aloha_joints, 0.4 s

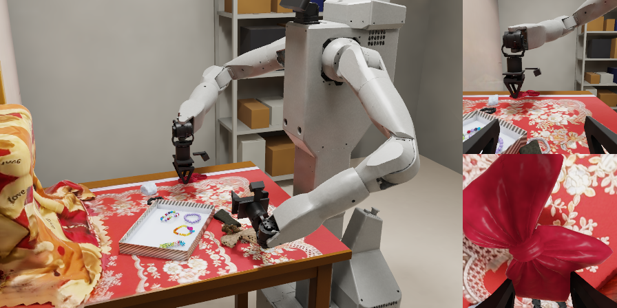R joints -61 -44 86 95 33 33 72, 542 -139 78, 0 0 -100, 3 100 0, 48. L joints 16 62 -50 -84 79 -35 82, 440 258 174, 0 -97 25, -100 0 0, 75. Camera 1008 1700 875, -32 -88 -34, -94 34 0
[0.281, 1.081, -0.875, -1.461, 1.384, -0.616, 1.425, 0.83, -1.056, -0.764, 1.503, 1.655, 0.582, 0.585, 1.262, 0.53]

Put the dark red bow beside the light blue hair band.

[0.281, 1.081, -0.875, -1.461, 1.384, -0.616, 1.425, 0.84, -1.061, -0.770, 1.474, 1.538, 0.545, 0.551, 1.249, 0.04]
